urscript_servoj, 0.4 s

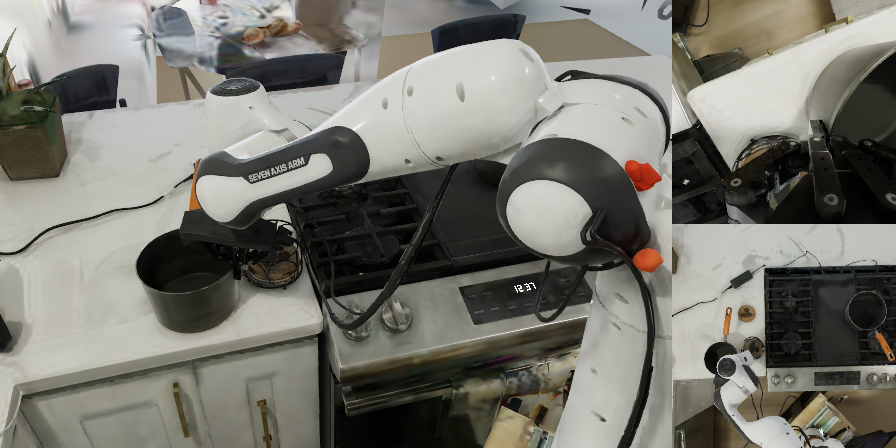R joints 2 6 -6 -115 3 127 58, 599 -32 86, 8 3 -100, 90 43 9, 3. Camera 83 480 757, 41 -66 -62, -85 -53 1
servoj([0.0380, 0.1023, -0.1055, -2.0150, 0.0555, 2.2235, 1.0147])
rq_move(245)

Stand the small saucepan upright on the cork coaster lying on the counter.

servoj([0.0357, 0.0939, -0.1059, -1.9844, 0.0570, 2.1806, 1.0113])
rq_move(254)
